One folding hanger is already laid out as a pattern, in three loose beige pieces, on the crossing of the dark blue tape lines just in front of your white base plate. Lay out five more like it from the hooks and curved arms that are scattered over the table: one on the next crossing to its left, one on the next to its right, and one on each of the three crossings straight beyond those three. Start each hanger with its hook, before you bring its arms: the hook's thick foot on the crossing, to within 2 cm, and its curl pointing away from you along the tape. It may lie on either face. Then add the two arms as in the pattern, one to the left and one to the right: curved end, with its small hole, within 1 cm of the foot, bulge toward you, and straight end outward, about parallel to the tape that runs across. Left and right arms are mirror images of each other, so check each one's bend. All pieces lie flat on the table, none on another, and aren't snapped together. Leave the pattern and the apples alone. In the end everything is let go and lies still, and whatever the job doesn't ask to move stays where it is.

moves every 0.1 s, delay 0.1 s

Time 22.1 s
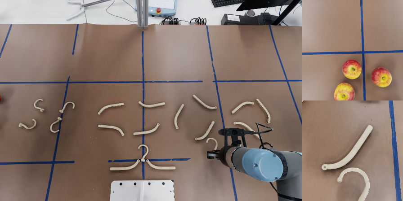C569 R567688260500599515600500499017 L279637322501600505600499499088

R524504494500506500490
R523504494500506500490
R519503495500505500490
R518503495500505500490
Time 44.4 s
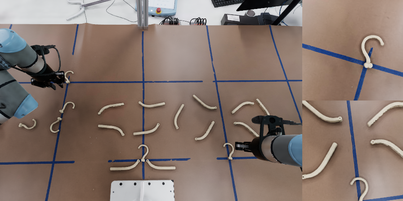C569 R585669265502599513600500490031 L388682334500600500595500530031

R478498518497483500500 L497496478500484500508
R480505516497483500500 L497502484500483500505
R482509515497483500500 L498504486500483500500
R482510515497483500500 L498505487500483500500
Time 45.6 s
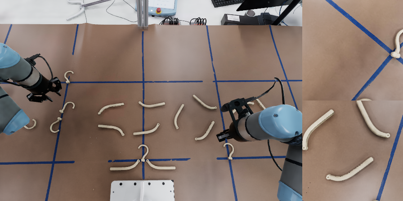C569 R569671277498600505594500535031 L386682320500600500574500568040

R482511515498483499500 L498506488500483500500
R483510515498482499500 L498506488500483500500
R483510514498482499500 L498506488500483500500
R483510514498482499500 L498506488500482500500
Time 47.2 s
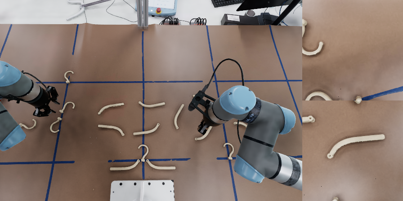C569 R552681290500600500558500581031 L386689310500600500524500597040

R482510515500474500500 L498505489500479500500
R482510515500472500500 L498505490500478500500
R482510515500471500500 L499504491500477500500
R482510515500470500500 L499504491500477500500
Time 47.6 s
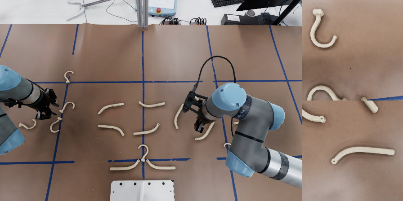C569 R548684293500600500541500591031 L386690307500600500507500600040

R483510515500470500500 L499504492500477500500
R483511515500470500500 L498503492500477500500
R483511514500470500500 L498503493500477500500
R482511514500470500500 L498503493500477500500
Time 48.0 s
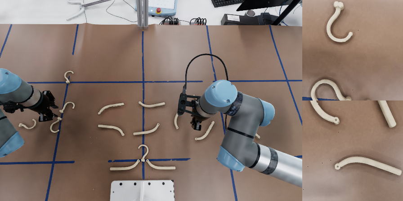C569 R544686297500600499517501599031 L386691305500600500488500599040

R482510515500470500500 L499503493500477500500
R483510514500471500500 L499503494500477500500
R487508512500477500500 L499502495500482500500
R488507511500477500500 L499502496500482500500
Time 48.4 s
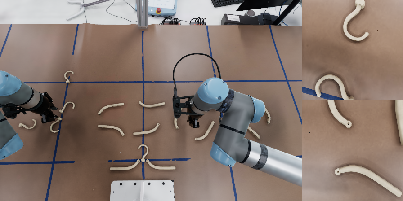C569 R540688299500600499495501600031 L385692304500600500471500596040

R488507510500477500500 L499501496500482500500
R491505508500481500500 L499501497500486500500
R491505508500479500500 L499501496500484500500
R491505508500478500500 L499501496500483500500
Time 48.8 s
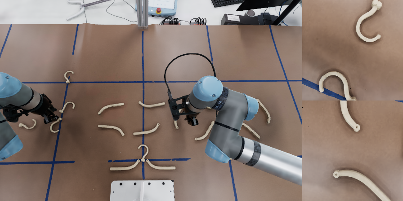C569 R537690302500600499474501597031 L385693303500600500456500590040

R493504507501482500500 L499501497500486500500
R493504507501480500500 L499501497500484500500
R493504507500478500500 L499501497500483500500
R494503505500482500500 L498501497500486500500
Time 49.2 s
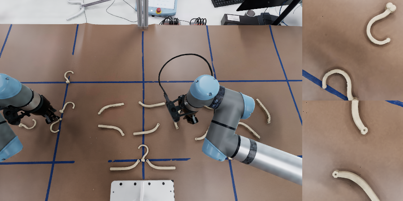C569 R535691303500600499458500591031 L385693302500600500445500584040

R494504505500480500500 L498501497500485500500
R495504505500478500500 L498501497500483500500
R496503504500482500500 L499500497500486500500
R496503504500480500500 L499500497500484500500
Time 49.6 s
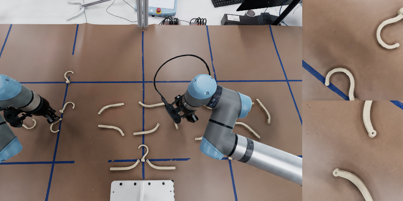C569 R534692304500600499443501582031 L385694302500600500435500576040

R496503504500478500500 L499500497500483500500
R497502504500482500500 L499500498500486500500
R497502504500480500500 L499500498500485500500
R497503504500478500500 L499501498500483500500
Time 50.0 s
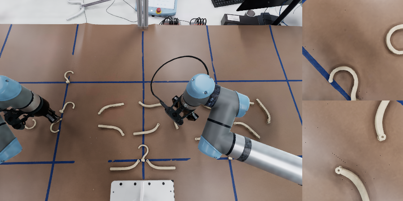C569 R533693305500600499430501572031 L385694301500600500426500567040

R497502503500478500500 L499501497500483500500
R497502503500479500500 L499502496500484500500
R497502503500482500500 L499502496500486500500
R498501502500484500500 L499502496500488500500
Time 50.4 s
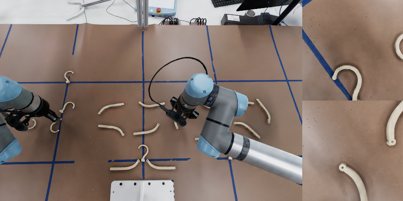C569 R532694306500600499420501560031 L385694301500600500418500558040

R499501502500488500500 L499501497500491500500
R498501502500492500500 L499501497500494500500
R498501502500495500500 L499500497500496500500
R498502503 L499500497
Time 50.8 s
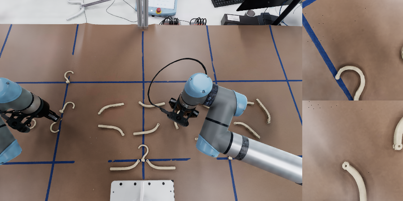C569 R532694306501600499413501549031 L385695300500600500413500549040

R498502503 L499500497
R497502503 L499501497
R497502503 L498501497
R497502503 L498501497
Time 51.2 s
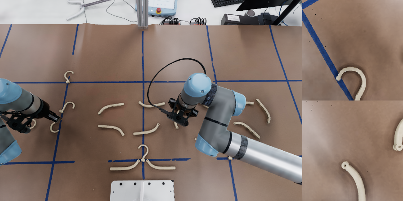C569 R531695306501600499412501548031 L385695299500600500412500548040

R497502503 L498501497
R498502503 L499500498
R498501502
R499501502
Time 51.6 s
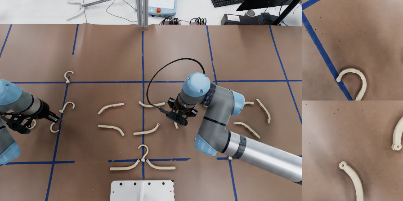C569 R531695307501600499412501548031 L385695299500600500412500548040

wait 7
R501501500 L502501504
R502503500500501500500 L504501509
R502506500 L504505510
R502508500500502500500 L504508510
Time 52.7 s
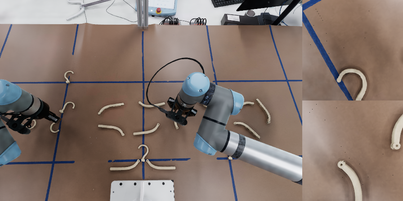C569 R530695307500600500412501548031 L385695299500600500412500548040

R502510500 L503510507
R501511499 L502511505
R501509499 L502509503
R501507498 L501507502
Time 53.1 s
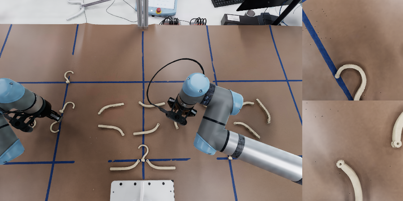C569 R531697308500600500413500549031 L386697301500600500412500548040

R500505498500500500469 L501505501500500500461
R500504498500500500469 L501504501500500500461
R500503498500500500469 L501503501500500500461
R501503499 L501502500
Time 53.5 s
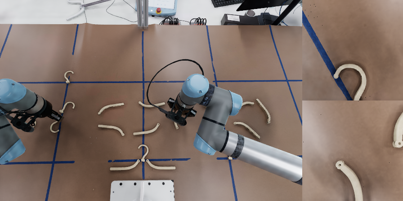C569 R531698308500600500413500549025 L386699301500600500412500548035

R501487499500500500482 L501486500500500500470
R501471499500500500490 L501471500500500500484
R509459484500497500490 L522458503500500500484
R517449470500494500490 L542450506500500500484
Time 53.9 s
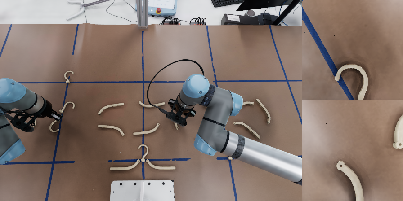C569 R531697307500600500413500549011 L386696301500600500412500548017

R525446456500488500490 L562447508500501500490
R530445446500484500490 L576446510
R524458455500486500490 L561458508
R526457453500484500490 L564458508500502500490
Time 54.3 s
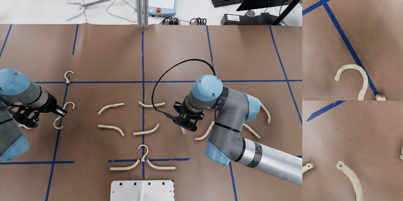C569 R536685298500600500409501542011 L398685303500600500412500548017

R527457451500483500490 L568458508
R530453445500481500490 L575454508500503500490
R524462456500485500490 L561463507
R525459453500484500490 L564460507
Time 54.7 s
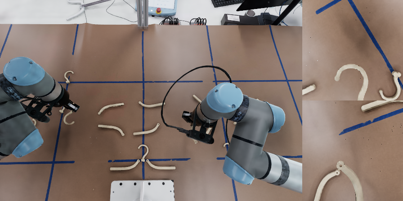C569 R542676289501600500405501531011 L412676305500600500413500549017

R520473463500484500490 L551474505500503500490
R517485469500483500490 L543486504500503500490
R513496475500482501490 L535497503500503500490
R511504480500482501490 L528505503500503500490
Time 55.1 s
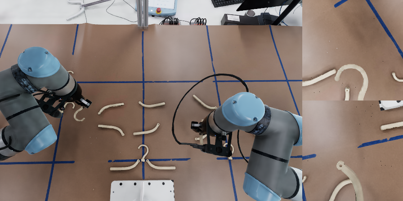C569 R548668278501600500402501518011 L426668307500600500414500551017

R509508482500482501490 L525510503500503500490
R508510484500482500490 L523512503500503500490
R508511484500482500490 L523513503500503500490
R508511485500482500490 L522513503500503500490
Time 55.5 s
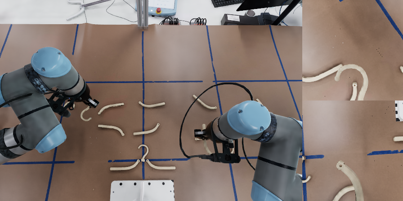C569 R551670273500600500400500502011 L433670308500600500415500553017

R508512485500481500490 L522513503500503500490
R508512485500480500490 L522513503500503499490
R508512484500479501490 L522513503500503499490
R508512484500478501490 L522513502500503499490
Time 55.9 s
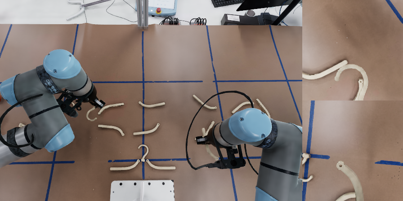C569 R553673269501600500401501486011 L438673309500600500416500555017

R508512484500478501490 L522513502500503500490
R508512484500478500490 L522513502500503500490
R508513485500478500490 L522513503500503500490
R509513485500477500490 L522513503500503500490
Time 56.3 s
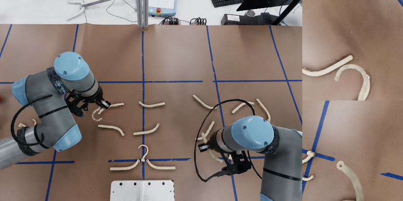C569 R555676266500600500404500470011 L442676309500600500417500556017

R509513485500477500490 L522513503500504500490
R509513485500477500490 L522513503500504500490
R509513484500477500490 L522513502500503500490
R509513484500477500490 L522513502500503500490
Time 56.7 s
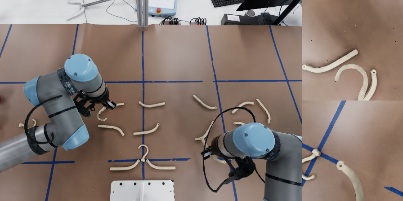C569 R557679263500600500412500453011 L447679310500600500419500559017

R509514484500477500490 L522513502
R509514485500477500490 L522513502500503500490
R509514485500478500490 L522513503500503500490
R508513485500478500490 L522513503500503500490
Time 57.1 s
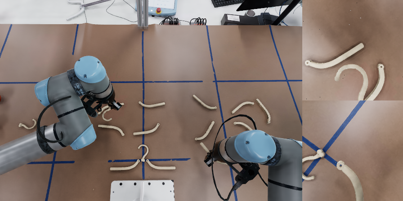C569 R559682259500600500422500437011 L452682311500600500420500560017

R508513485500478500490 L522513503500503500490
R508512486500478500490 L522513503500503500490
R506509489500483500490 L518510502
R506508490500483500490 L517510502500503500490
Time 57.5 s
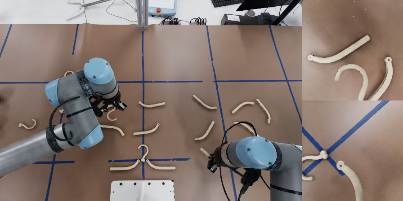C569 R561685255500600500435500424011 L457685311500600500422500562017

R505507491500483500490 L516509502
R504506493500486500490 L513507501
R504506493500484500490 L513507501500502499490
R504506494500484500490 L512507501500503499490
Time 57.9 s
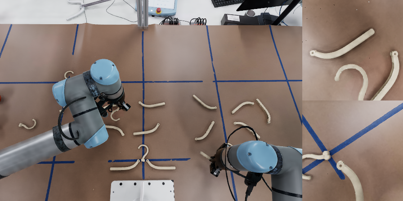C569 R562688253500600500448500415011 L461688312499600500423500564017

R503504495500486500490 L510506501
R503504495500484500490 L510506501
R503504495500484500490 L510505501
R503504496500486500490 L509504501500502500490
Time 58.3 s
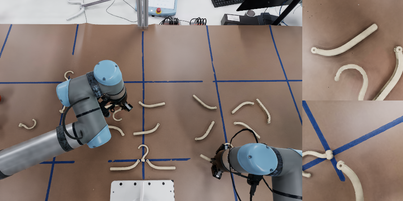C569 R563689251500600500459500409011 L464689312500600500424500565017

R503504496500485500490 L509504501
R503504496500484500490 L508504501500503500490
R502503496500486500490 L507503501
R502503496500484500490 L507504501
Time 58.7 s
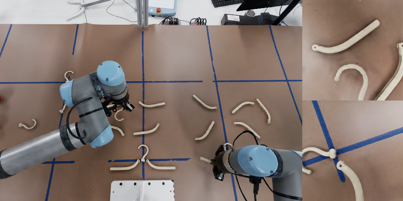C569 R564690250500600500471500404011 L465690313500600500425500566017

R502503496500483500490 L507503501
R502502497500486500490 L506503500500502500490
R502502497500485500490 L506503500
R502502497500484500490 L506503500500503500490
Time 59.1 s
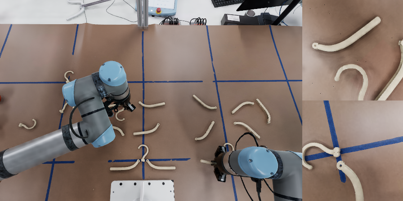C569 R564691249500600500483500401011 L467691313500600500426500567017

R501502498500486500490 L505502500
R501502498500485500490 L505502500
R502502498500485500490 L505502501
R502502498500486500490 L504501501500502500490
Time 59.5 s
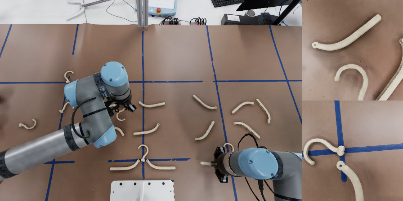C569 R565691249500600500495500400011 L468692313500600500427500568017

R502502498500490500490 L504501501
R502502498500493500490 L504501500
R501502498500496500490 L505502500
R501502498 L505502500
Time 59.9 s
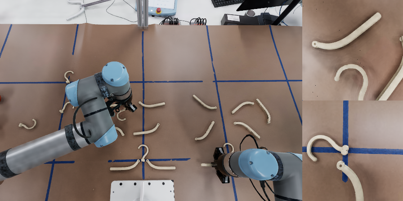C569 R565692248500600500504500400011 L468692313500600500428500569017

R501502498 L505502500
R501502498 L505502500
R502502498 L505502501
R502502497 L505502501
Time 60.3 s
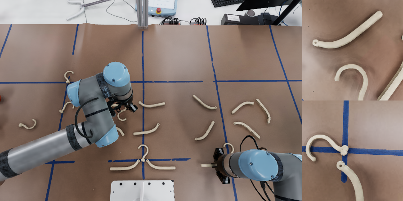C569 R565692247500600500506500400010 L469693313500600500428500569017

R502502497 L505502501
R501501498 L504502500
L504501500
L503501500
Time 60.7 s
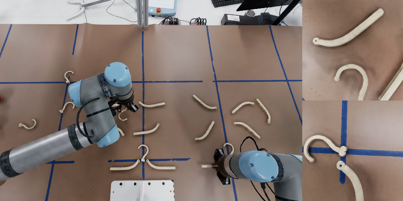C569 R566693247500600500506500400010 L470693313500600500428500569017

L502500500
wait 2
R501503499 L503502498500504500490
R502506499 L505505496500507500490
R501509499 L505509496500511500490
R501512499 L504511496500513500490
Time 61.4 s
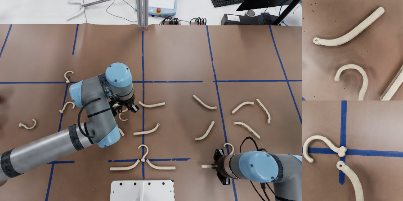C569 R566693247500600500506500400010 L471694313500600500430500571017

R500513499 L503513498500510500490
R499513500 L501513499500507500490
R499509500 L501510499500504500490
R499506500 L500507500
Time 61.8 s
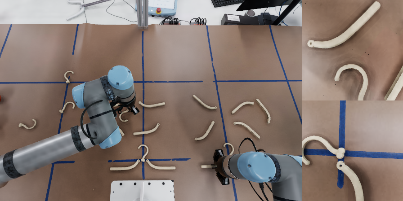C569 R566696246500600500506500400010 L472696312500600500436500577017

R499503500 L500504500
R499502500
R498501500500500500514 L500501500500501500514
R498502500500500500514 L500501500500500500514
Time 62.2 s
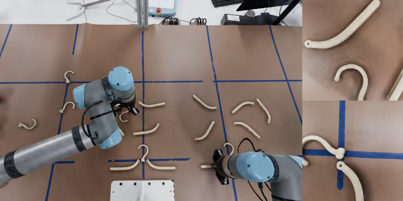C569 R566697246500600500506500400010 L472698312500600500437500578017

R499486500500500500514 L500486500500500500514
R500471500500500500514 L500471500500500500514
R505458500500500500507 L481458509500503500514
R511450500 L461450519500505500500
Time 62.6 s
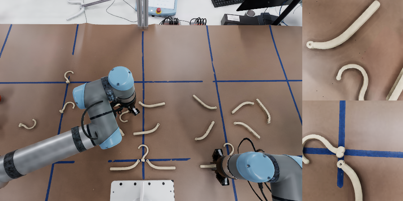C569 R566695246500600500506500400025 L472696312500600500437500578031

R516447500 L441447528500509500500
R514458500 L448459524500508500500
R515458500 L441459526500510500500
R516457500500500500521 L437458528500512500508
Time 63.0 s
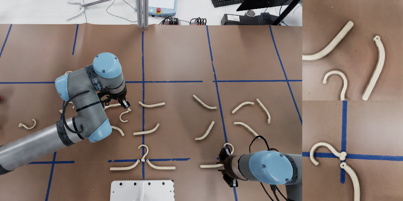C569 R568685246500600500506500400025 L463685316500600500441500581031

R518453500500500500521 L430454532500514500508
R515462501500500500521 L443463526500511500508
R516460501500500500521 L440460527500512500508
R517458500500500500508 L437458528500513500505
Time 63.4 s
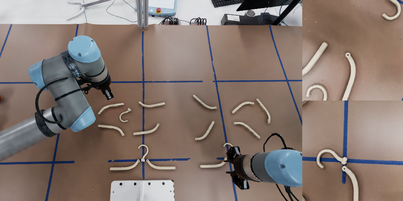C569 R572674246500600500506500400041 L447674323500600500451500587037

R513466500 L445470525500514500500
R510475500 L453481521500516500500
R506484500 L463494516500516500500
R504491500 L470503513500517500500
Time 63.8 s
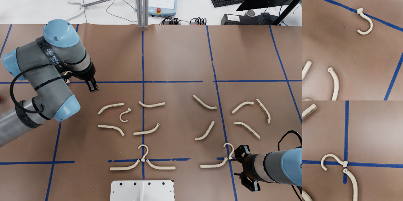C569 R575667246500600500506500400045 L434667329500600499461500592039

R502495500 L475507511500517500500
R501497500 L476510510500517500500
R501498500 L477512510500517500500
L478512510500517500500
